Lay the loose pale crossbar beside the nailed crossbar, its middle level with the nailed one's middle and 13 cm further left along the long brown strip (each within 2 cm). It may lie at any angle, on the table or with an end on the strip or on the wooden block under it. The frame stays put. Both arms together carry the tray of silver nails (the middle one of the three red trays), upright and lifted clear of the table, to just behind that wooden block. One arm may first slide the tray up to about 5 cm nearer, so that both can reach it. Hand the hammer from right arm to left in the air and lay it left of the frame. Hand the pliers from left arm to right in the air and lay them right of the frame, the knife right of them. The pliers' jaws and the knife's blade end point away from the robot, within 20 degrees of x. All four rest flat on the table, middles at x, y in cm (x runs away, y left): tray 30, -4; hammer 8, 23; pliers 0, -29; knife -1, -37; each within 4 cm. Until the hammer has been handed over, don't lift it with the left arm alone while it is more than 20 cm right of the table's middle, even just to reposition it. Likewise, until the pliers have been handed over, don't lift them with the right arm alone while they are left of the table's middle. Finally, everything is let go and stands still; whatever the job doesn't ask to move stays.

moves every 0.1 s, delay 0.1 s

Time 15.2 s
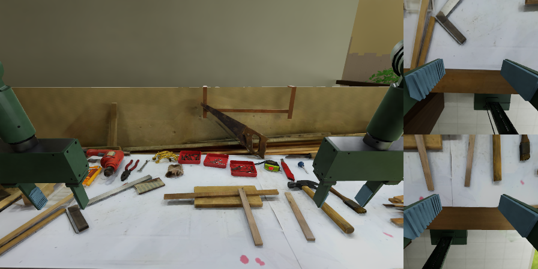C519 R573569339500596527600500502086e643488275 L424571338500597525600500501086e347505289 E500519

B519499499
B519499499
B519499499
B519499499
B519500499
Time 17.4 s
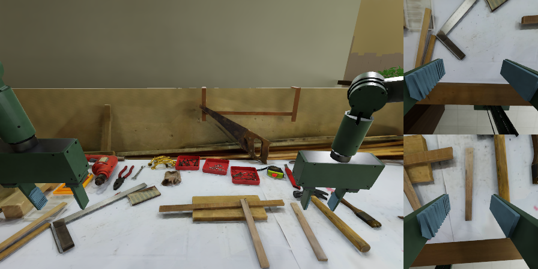C519 R573583352502597523600500491055e637490286 L425568334500597525600500501086e347502286 E500519

R499511509
R500503502
hold
hold
R499511501500499500495
R499522502500499500495
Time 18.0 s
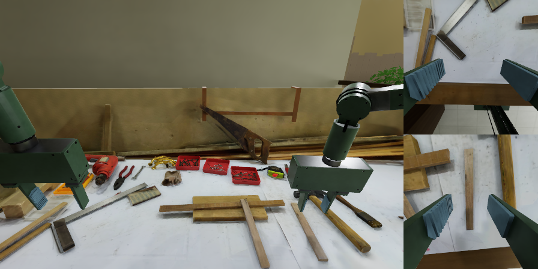C519 R573587354502597522599500490051e636492291 L425568335500597525600500500086e347502286 E500519

R501529502500500500493
R501531502500500500494
R500525501
R500518501
R500512501
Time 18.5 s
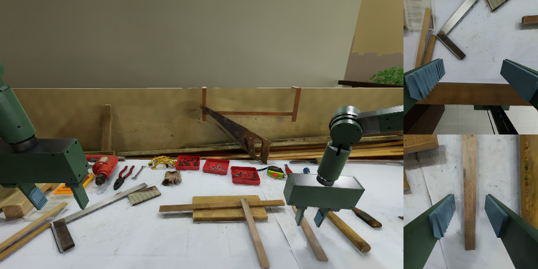C519 R573601355502597523600500490044e635496296 L425568335500597525600500500086e347502286 E500519

R500510500
R500505500500500500460
R500501500500500500460
R500500500500500500472
R501500500500500500482
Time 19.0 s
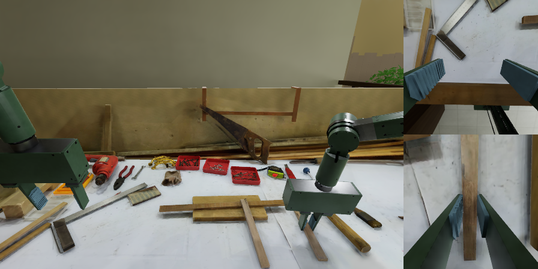C519 R573603355502597522600500490020e635497297 L425568335500597525600500500086e347502286 E500519

R500499500500500500482
R500499500500500500482
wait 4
R500487500
R500474500
R495460501
R492452500
R469465498502498500490
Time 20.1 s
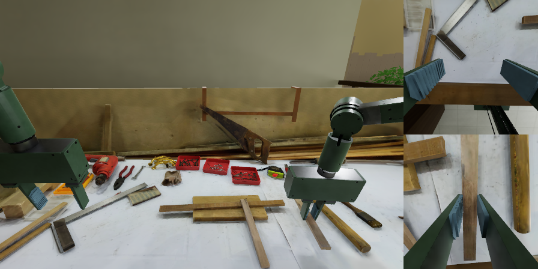C519 R572589355502598522599500490020e632493294 L425568335500597525600500500086e347502286 E500519

R449481496503496500490
R441492494503495500490
R437497494504495500490
R436499493504495500490
R437499494503495499490
